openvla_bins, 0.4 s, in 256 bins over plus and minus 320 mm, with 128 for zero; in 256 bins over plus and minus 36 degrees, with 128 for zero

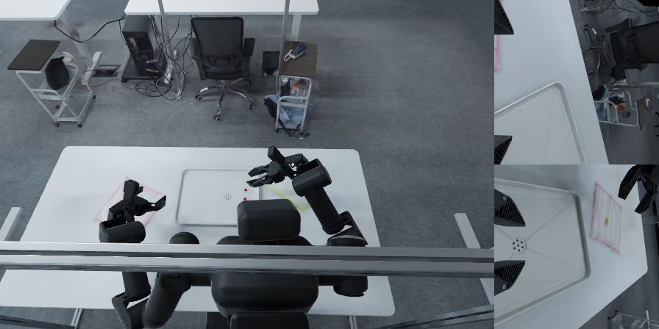R 15 56 1227, -81 25 54, 16 -78 61, 41. L -390 117 1226, 30 -32 90, 92 33 -19, 108. Camera 1246, -1 -55 -83

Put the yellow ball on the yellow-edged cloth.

179 120 136 127 144 195 100 128 128 128 128 128 128 255
